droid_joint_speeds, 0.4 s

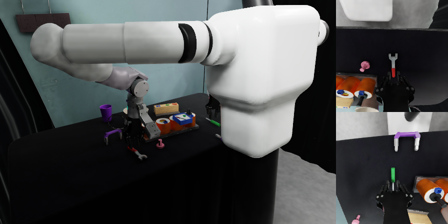R joints 89 45 -117 -88 -23 -42 54, 398 -218 42, -5 0 -100, -4 100 0, 29. L joints -98 58 126 -116 38 -15 -55, 335 250 48, 17 2 -98, -12 99 0, 28. Camera -438 532 525, 80 -46 -39, -50 -87 -1

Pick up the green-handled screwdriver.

[-0.06, -0.03, -0.01, 0.04, -0.06, 0.02, -0.06, 0.58, 0.00, 0.00, 0.00, 0.00, 0.00, 0.00, 0.00, 0.59]
